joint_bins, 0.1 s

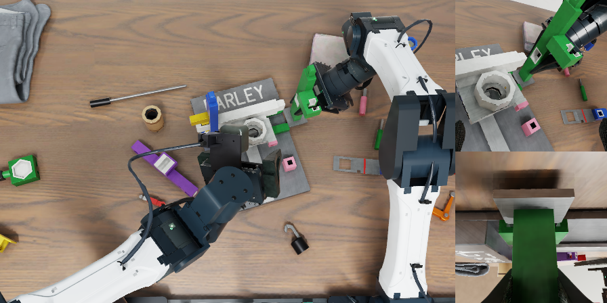R joints 3 141 114 -77 -44 72, 420 -113 66, -20 68 -70, -96 -28 0, 26. L joints -53 70 36 4 -19 -38, 272 -8 193, 77 -44 -46, -26 -87 41, 90. Camera 22 38 925, 33 0 -95, 0 -100 0

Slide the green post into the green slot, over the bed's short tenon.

129 127 127 129 128 129 1 128 128 128 128 128 128 255
